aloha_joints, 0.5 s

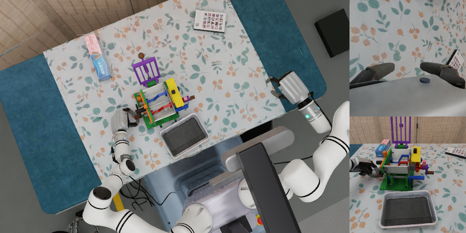R joints 22 -65 -26 -91 -81 107 2, 310 -375 200, 39 43 -81, 86 15 49, 39, tips -11 67 131, -10 128 138, -17 87 81, -34 86 77, -53 91 74. L joints -56 -86 -5 -77 27 35 1, 456 164 30, -12 -67 -74, 96 11 -26, 15, tips -5 75 132, -3 116 139, 7 85 85, 25 87 81, 44 93 78. Camera 255 77 1385, 10 -5 -99, -44 -90 0
[-0.982, -1.501, -0.080, -1.352, 0.477, 0.612, 0.011, 0.15, -0.005, 0.075, 0.132, -0.003, 0.116, 0.139, 0.007, 0.085, 0.085, 0.025, 0.087, 0.081, 0.044, 0.093, 0.078, 0.381, -1.139, -0.460, -1.593, -1.408, 1.868, 0.036, 0.39, -0.011, 0.067, 0.131, -0.010, 0.128, 0.138, -0.017, 0.087, 0.081, -0.034, 0.086, 0.077, -0.053, 0.091, 0.074]

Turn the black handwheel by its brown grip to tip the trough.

[-0.981, -1.504, -0.080, -1.347, 0.470, 0.615, 0.012, 0.00, -0.005, 0.075, 0.132, -0.003, 0.115, 0.139, 0.007, 0.085, 0.085, 0.025, 0.087, 0.081, 0.044, 0.093, 0.078, 0.381, -1.139, -0.460, -1.593, -1.408, 1.868, 0.036, 0.46, -0.011, 0.067, 0.131, -0.010, 0.127, 0.138, -0.017, 0.087, 0.082, -0.034, 0.086, 0.077, -0.053, 0.091, 0.074]
